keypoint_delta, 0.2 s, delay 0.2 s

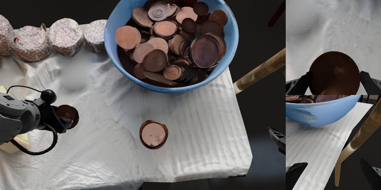R 374 652 202, -41 60 68, 86 2 50, 82. L -253 753 256, 24 91 34, 82 0 -57, 70. Camera 812, 0 92 39, 100 0 0

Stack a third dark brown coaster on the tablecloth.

L499513501489501508512501492
